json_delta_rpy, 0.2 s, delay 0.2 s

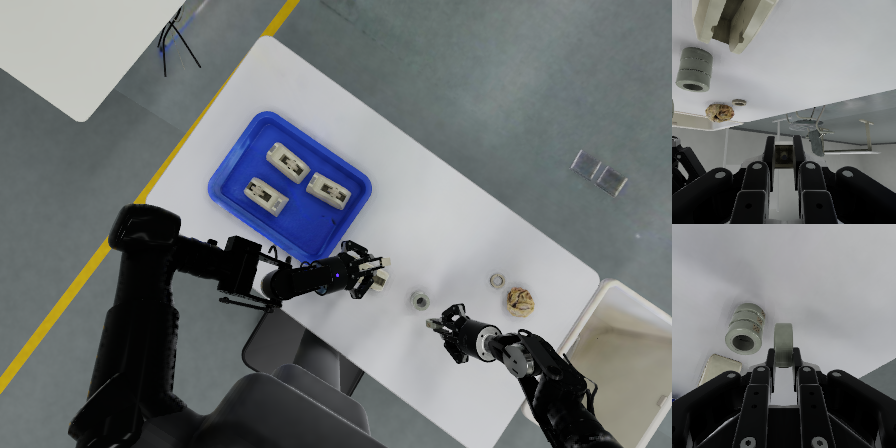R 267 -184 108, -21 28 -94, -80 -61 0, 18. L 309 32 148, 58 -59 -57, 71 70 -1, 17. Camera 306 148 1003, 3 2 -100, 56 -83 0

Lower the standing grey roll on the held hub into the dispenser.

{"right": {"position": {"x": 4.2, "y": 13.0, "z": 2.1}, "rotation": {"roll": 1.5, "pitch": -0.6, "yaw": -2.4}, "grip": 0.00}, "left": {"grip": 0.13}}
